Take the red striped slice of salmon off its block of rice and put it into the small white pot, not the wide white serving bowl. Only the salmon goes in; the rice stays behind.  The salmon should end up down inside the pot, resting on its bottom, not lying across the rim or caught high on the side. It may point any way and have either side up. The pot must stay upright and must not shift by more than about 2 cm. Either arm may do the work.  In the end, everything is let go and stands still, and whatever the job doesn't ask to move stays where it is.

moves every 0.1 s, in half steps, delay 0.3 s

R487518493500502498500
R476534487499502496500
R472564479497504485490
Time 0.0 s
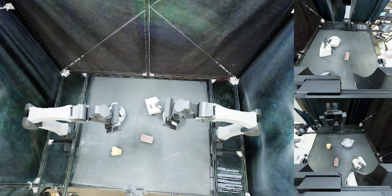C568 R517769325423563510513499599074 L461779321575566502503500400074

R473600476496508472490
R475618476496510464500
R478622477494512462496
R482616478494512462493
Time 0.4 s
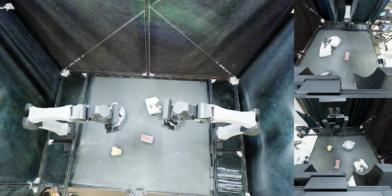C568 R513770322422562510512500599064 L461779321575566502503500400074

R484612478494512462500
R487610477494512460495
R485604476494512462494
R481590475495512466500
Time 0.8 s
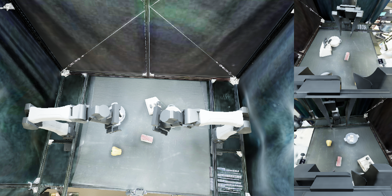C568 R508785318433574510515501599057 L461779321575566502503500400074

R478588477496510471496
R480584481496510472493
R485580484495508474500
R490566488497508477500
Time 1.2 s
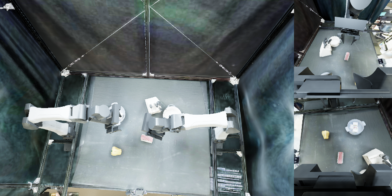C568 R505800314449585510519500598049 L461779321575566502503500400074

R494556489498506481500
R494548490497504485500
R496546491499504485500
R497542493499502487500
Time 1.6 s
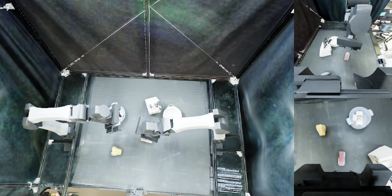C568 R502811312459591509523500597046 L461779321575566502503500400074

R499540494499502487500
R501534494498502489500
R501534494498502489500
R499534494498500489500
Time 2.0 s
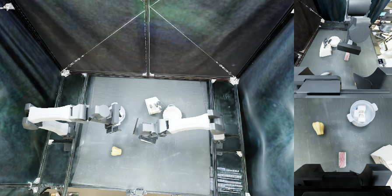C568 R501815311463592509524500597046 L461779321575566502503500400074

R499538496498500489500
R501534496498500489500
R503528495498500491500
R503522495497500493500
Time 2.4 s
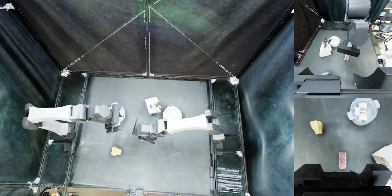C568 R500817311464593509525500597046 L461779321575566502503500400074

R503520495499500494500
R503522497499500494500
R503522497499500494500
R503518495499500494500
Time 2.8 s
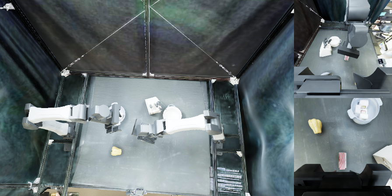C568 R500818311466594509525499597046 L461779321575566502503500400074

R503512497
R501504496
hold
hold
hold
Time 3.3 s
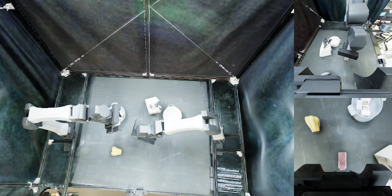C568 R500821311468594509525499597046 L461779321575566502503500400074

hold
hold
hold
hold
hold
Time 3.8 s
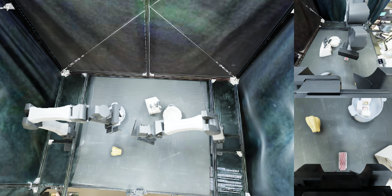C568 R500821310468594509525499597046 L461779321575566502503500400074

R489514504
R480526506
R478530507
R479528510
R479518510
R477512509
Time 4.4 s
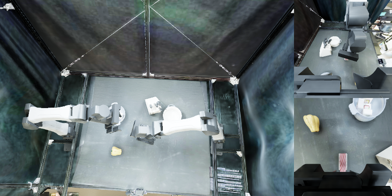C568 R499823310470595509525498597046 L461779321575566502503500400074

R480512508
R482512508
R486514509
R485514511
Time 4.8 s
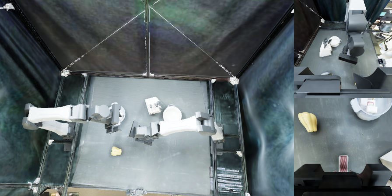C568 R497827310470595509525498597046 L461779321575566502503500400074

R488512510
R492506510
R494502511
R494500511
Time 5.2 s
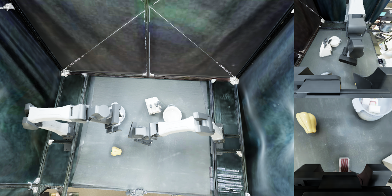C568 R495830310470595509525499597046 L461779321575566502503500400074

R494500511
R494500511
R495500511
R498502510
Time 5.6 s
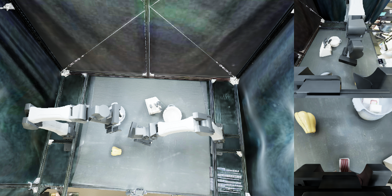C568 R495830310470595509525499597046 L461779321575566502503500400074

R499502506
hold
hold
hold
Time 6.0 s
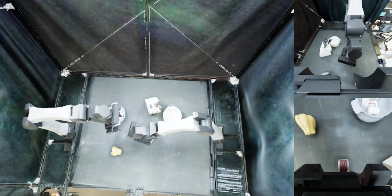C568 R494830311468594509525499597046 L461779321575566502503500400074

R502502498498500500460
R502502498498500500460
R502502498500500500471
R504502501500502500480
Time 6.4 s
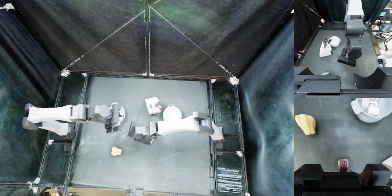C568 R494830312468594509525499597038 L461779321575566502503500400074

R504502501500502498480
R506502501500502498480
R498490502
R492478500
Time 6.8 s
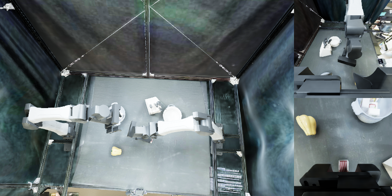C568 R494830311468594509524499597021 L461779321575566502503500400074

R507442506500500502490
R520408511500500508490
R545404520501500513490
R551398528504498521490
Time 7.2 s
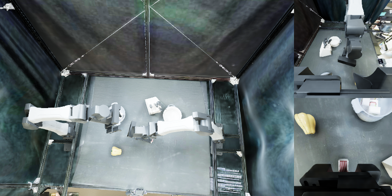C568 R495829311470595509524499597021 L461779321575566502503500400074

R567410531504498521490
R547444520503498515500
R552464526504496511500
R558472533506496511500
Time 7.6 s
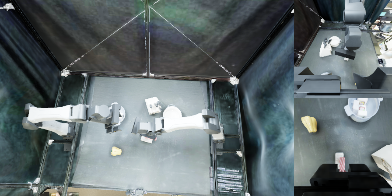C568 R502819315468594510525499597002 L461779321575566502503500400074

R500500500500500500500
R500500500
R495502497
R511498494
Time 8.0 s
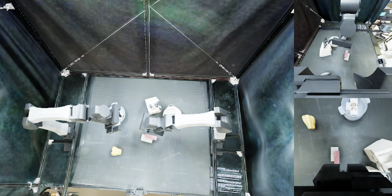C568 R510815319464593511526499597000 L461779321575566502503500400074

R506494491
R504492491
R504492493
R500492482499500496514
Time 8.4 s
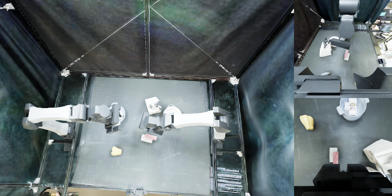C568 R509817320465593511526499597000 L461779321575566502503500400074

R495490474498500491512
R489488467495500487533
R473488465495500487518
R476492470495502487511
R478494477495502493500
R482496480495502493510
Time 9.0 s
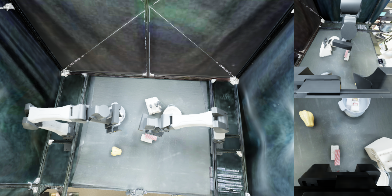C568 R510816317471595510525498597031 L461779321575566502503500400074

R484496480495500493510
R480500477496500491500
R484504480495500493500
R485510484497500493500
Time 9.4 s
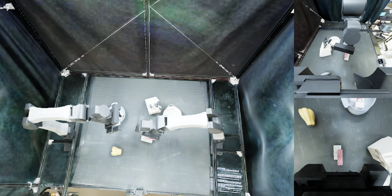C568 R508815314477597508526498597043 L461779321575566502503500400074

R490506488
R490502490
R490498490
R490496492
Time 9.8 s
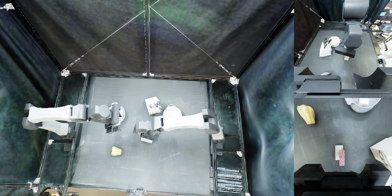C568 R507817313482598506525499597044 L461779321575566502503500400074

R492498492
R493498492
R493498492
R497498495
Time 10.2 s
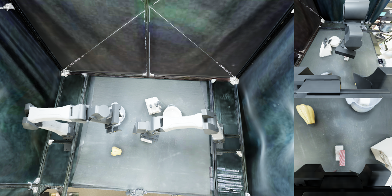C568 R507817313482598506525499597044 L461779321575566502503500400074

hold
hold
hold
R487520505
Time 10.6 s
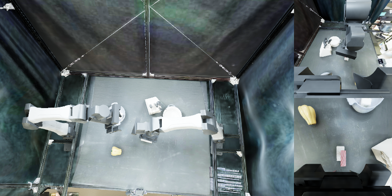C568 R506816312482598506525499597044 L461779321575566502503500400074

R476536509
R471546512
R477544511
R482532508
R488524508
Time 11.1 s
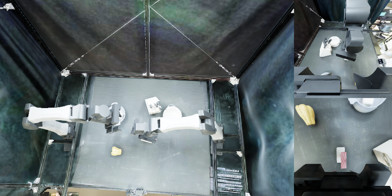C568 R504820312483598506525499597044 L461779321575566502503500400074

R494524509
R500528508
R504532509
R508532510
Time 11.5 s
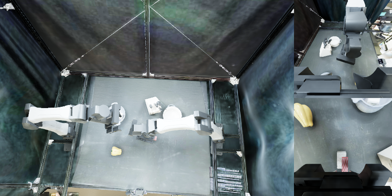C568 R501824311482598506525499597044 L461779321575566502503500400074

R510534508
R512534509
R512528509
R514522509
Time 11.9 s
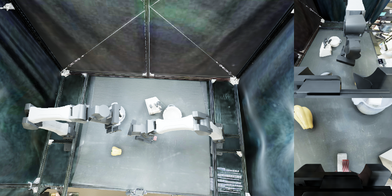C568 R499826311480598506525500597044 L461779321575566502503500400074

R512520509
R512518509
R512518509
R512518509
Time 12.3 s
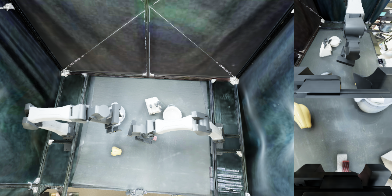C568 R499828311481598506525499597044 L461779321575566502503500400074

R510514508
R506508510
R503504507
R501502504
hold
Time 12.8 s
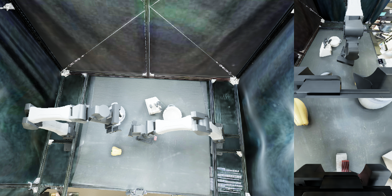C568 R500830312482598506525499597044 L461779321575566502503500400074

hold
hold
R500498500498500502460
R500500500498500502460
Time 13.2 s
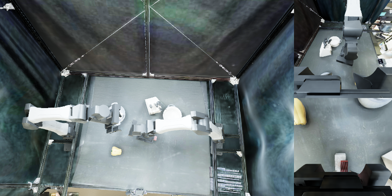C568 R501830313483598506525499597044 L461779321575566502503500400074

R500498500498500500471
R502498500500500500480
R502498502500500500480
R502498502500500500480
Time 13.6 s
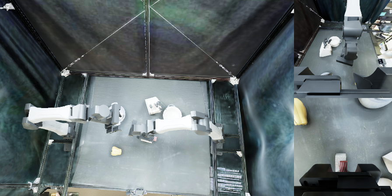C568 R500831312482598505525500597021 L461779321575566502503500400074

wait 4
R496488501
R492478500
R488456499
R478436499
R485414505500508510490
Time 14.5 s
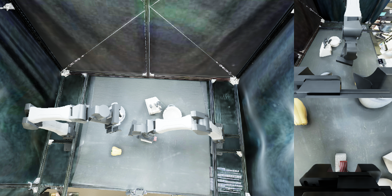C568 R501830312483598504525500597021 L461779321575566502503500400074

R504406509499516512490
R533414517499530512490
R544412522500542520490
R556426527501548523490
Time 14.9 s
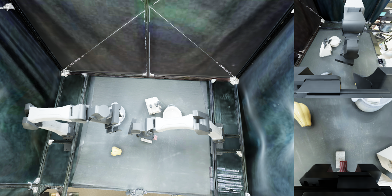C568 R502824313486599504525499597021 L461779321575566502503500400074

R557448531502552519490
R552466534502554517490
R547476537501554515490
R540478540503554515490
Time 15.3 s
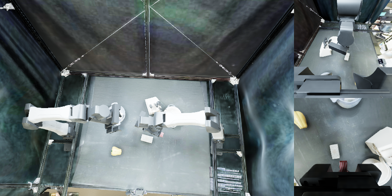C568 R512814317483598506542502591021 L461779321575566502503500400074

R536476543504554517490
R531478544504552517490
R529480547504552517490
R526484551507552516490
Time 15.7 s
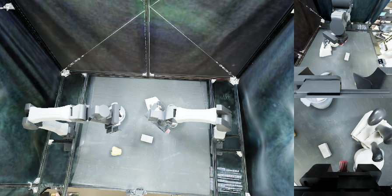C568 R521813323482598511564503577021 L461779321575566502503500400074

R527486555507552516490
R523488556507550514490
R517486553507544514490
R512486548508536512490
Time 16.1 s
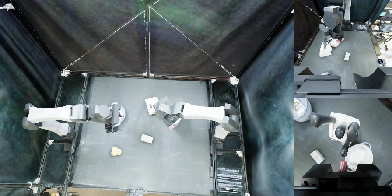C568 R528813331481597517581506558021 L461779321575566502503500400074

R506484530508524512490
R500484527508520510490
R499482524506518510490
R500484527506518510490
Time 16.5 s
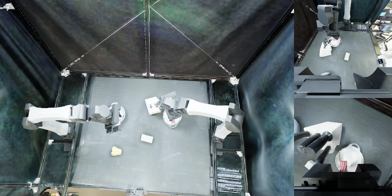C568 R532814339482596523591507541021 L461779321575566502503500400074

R501484525506516510490
R500484518506512510490
R498482518506512510490
R498482520506512510490
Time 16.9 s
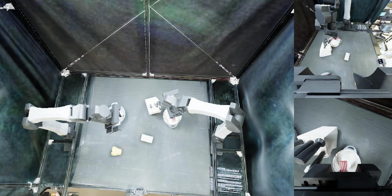C568 R533815342483595525594508534021 L461779321575566502503500400074

R498482520507512508490
R497482516507510508490
R494482511507506508490
R494482507507506508490
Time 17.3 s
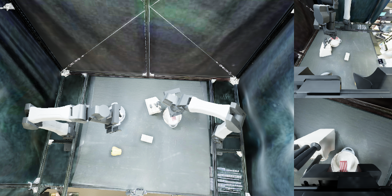C568 R534815345483595526595508530021 L461779321575566502503500400074

R494482507507506508490
R494482507507506508490
R492482507507504508490
R495484505505504507490
R496490501
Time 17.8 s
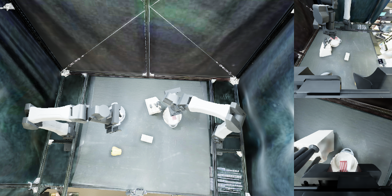C568 R534815345484595527595508529021 L461779321575566502503500400074

R498494500
hold
hold
hold
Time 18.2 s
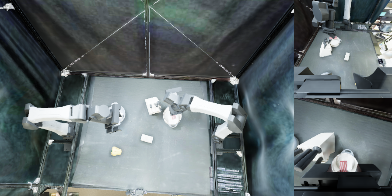C568 R534813346481594529596511527021 L461779321575566502503500400074

R502512500
R506524501
R509548498
R511562496
R511562496
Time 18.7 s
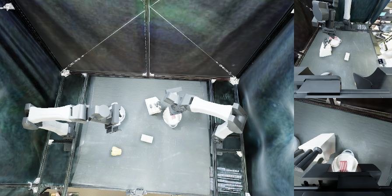C568 R533814347480593530596512526021 L461779321575566502503500400074

R511544496497500493490
R509540498497498493490
R504542501497498493490
R507548497496498491490
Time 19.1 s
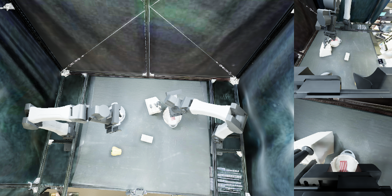C568 R534821346479593531596513527021 L461779321575566502503500400074

R511548496496500491490
R511544496496500491490
R509534498496500491490
R506532499496498491490
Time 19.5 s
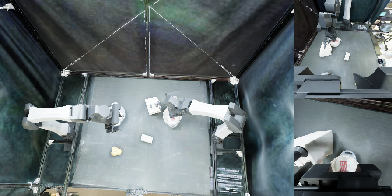C568 R533825347478592531595514527021 L461779321575566502503500400074

R506534499496498491490
R506538499495498493490
R509536498496500491490
R511532496496500491490
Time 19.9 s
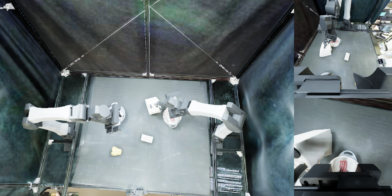C568 R533827347478593531595514527021 L461779321575566502503500400074

R509526498496500491490
R509522498495498493490
R509522498497498493490
R507520497497498493490
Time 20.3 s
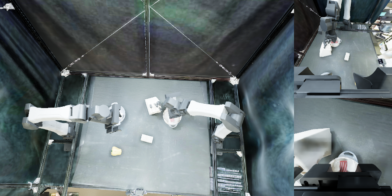C568 R533829347478593531595514527021 L461779321575566502503500400074

R509518498497500493490
R504510499
R504504501
hold
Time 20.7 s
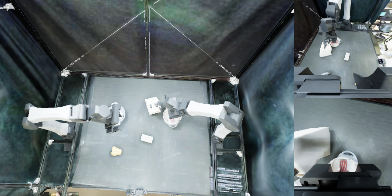C568 R534831346480593530596512526021 L461779321575566502503500400074

hold
R502500500500500498515
R502500500500498498515
R500500500500498500514
hold
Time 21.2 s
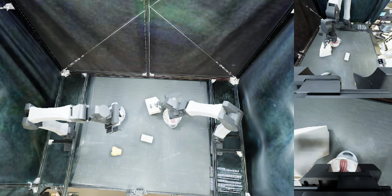C568 R534832346481594530596511526021 L461779321575566502503500400074

hold
hold
hold
R493492503
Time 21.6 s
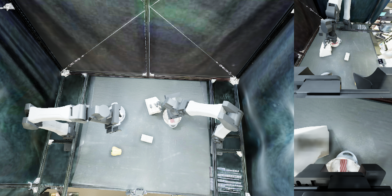C568 R534832347481594530596511527033 L461779321575566502503500400074

R486482507
R482460508
R473434510
R473406510502500509500
R477392509504500509500
R487388505506500511522
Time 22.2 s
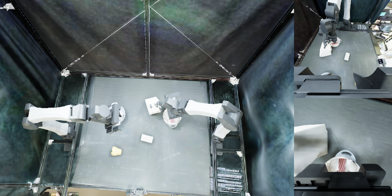C568 R535831346485595528596508527034 L461779321575566502503500400074

R489386504507500516522
R489414504507500516509
R485442505507500516500
R487464505504500511500
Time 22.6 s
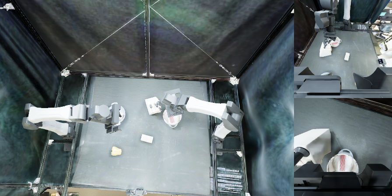C568 R536819346488596527596505527053 L461779321575566502503500400074

R489470504504500509500
R489470504504500509500
R487470503504500511500
R489472502504500509500
